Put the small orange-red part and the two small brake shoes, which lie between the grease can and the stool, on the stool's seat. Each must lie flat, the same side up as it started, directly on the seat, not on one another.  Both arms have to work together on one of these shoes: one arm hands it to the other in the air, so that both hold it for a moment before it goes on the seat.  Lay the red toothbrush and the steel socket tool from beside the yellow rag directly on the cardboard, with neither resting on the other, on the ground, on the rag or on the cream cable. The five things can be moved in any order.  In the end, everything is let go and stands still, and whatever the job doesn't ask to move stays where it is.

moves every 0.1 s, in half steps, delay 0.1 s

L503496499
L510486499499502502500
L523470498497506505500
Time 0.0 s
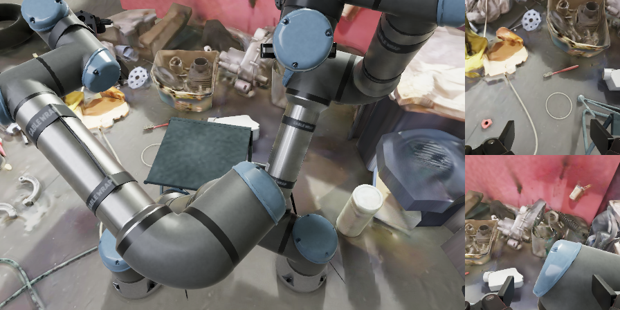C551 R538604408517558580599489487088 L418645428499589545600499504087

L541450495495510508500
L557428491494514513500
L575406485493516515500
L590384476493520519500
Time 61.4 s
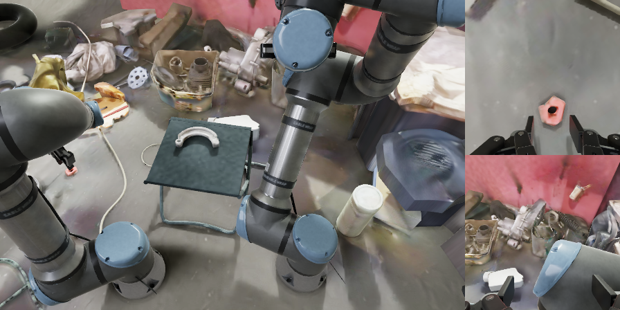C551 R538604408517558580599489487088 L358733424500600501586500450046

L499504494
L500504496
L499504497
L501504498
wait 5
L504506498498498499509
L507510500498496499509
L506510501500496500509
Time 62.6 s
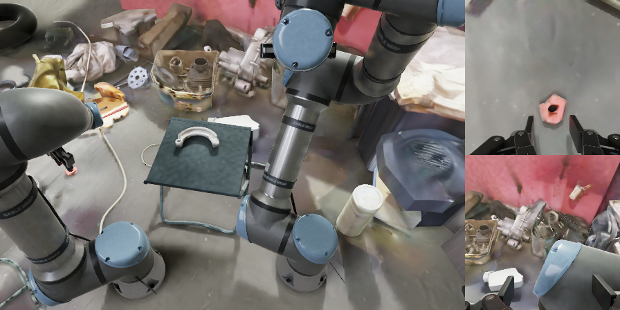C551 R538604408517558580599489487088 L358734424500600500587500450046

L508512503500496500512
L508514503500496500507
L508514503
L506516501500496500500
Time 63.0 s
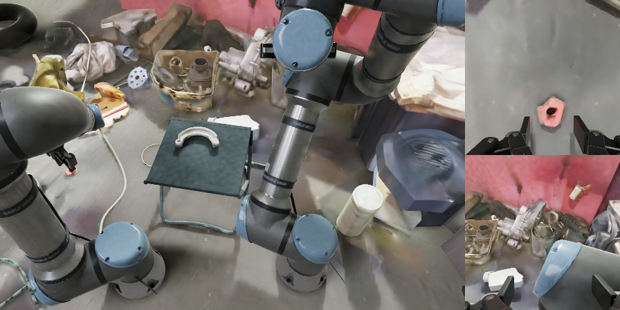C551 R538604408517558580599489487088 L359736424500600500588500452055

L505514503
L503512502
L503510502
L502510501
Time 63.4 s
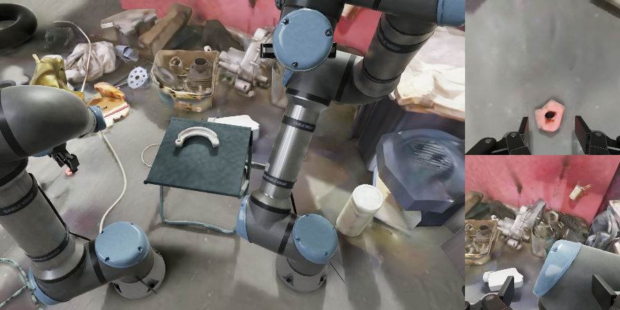C551 R538604408517558580599489487088 L359738424500600500588500453058

L502510501
L500510500
L500510500
L500508500
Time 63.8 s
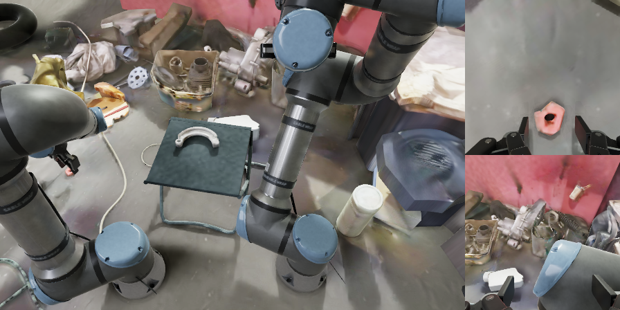C551 R538604408517558580599489487088 L360739424500600500588500453058

L500508500
L499508502
L499508502
L499506502
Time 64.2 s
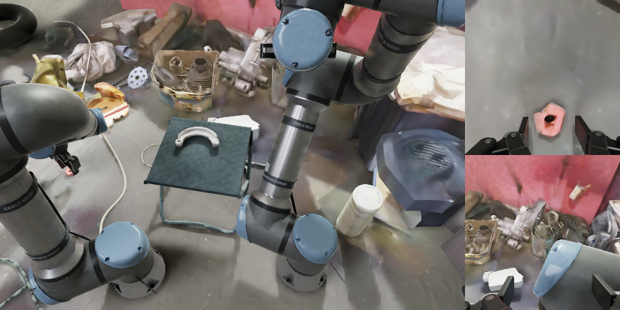C551 R538604408517558580599489487088 L360740424500600500588500453058

L500506500
L500506500
L500508500
L500508500
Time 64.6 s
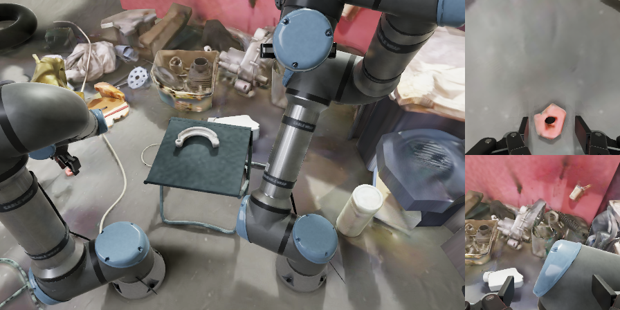C551 R538604408517558580599489487088 L360741424500600500588500453058

L500508500
L500506500500498500460
L500502500500498500460
L500500500500498500460
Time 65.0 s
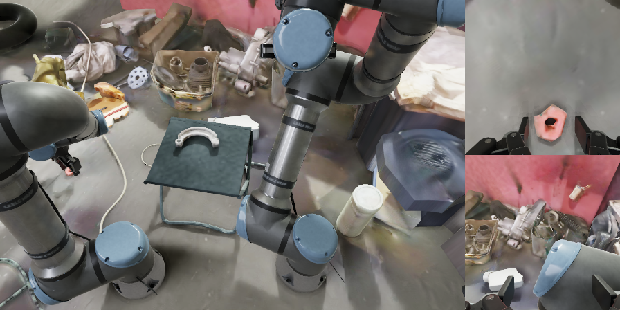C551 R538604408517558580599489487088 L360742424500600500588500453058

hold
L499500502500500500460
L500500500500500500462
L500500500500500500462
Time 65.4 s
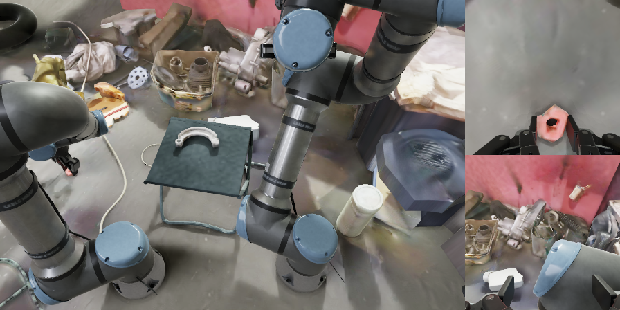C551 R538604408517558580599489487088 L360742424500600500589500454038

L500500500500500500462
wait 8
L508492505
L530472516500504500490
L567442532500508500490
L611402548500512500490
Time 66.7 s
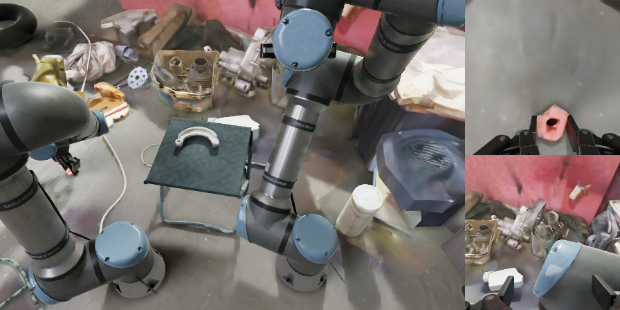C551 R538604408517558580599489487088 L361741425500600500588500453038

L659364554500516500490
L703330549500520500490
L670360533502516501490
L696342511502520501490
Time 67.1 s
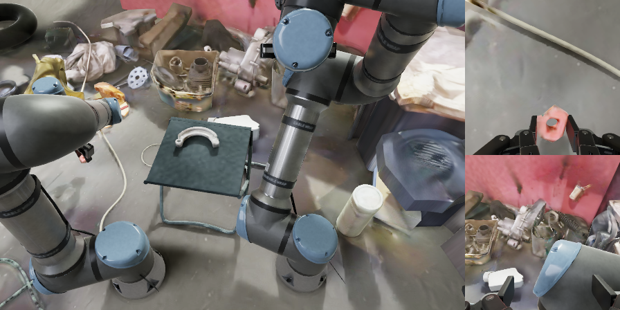C551 R538604408517558580599489487088 L378727431500600499585499448038

L716328482502522501490
L675360477500518500490
L692344445500522500490
L696336408500524500490
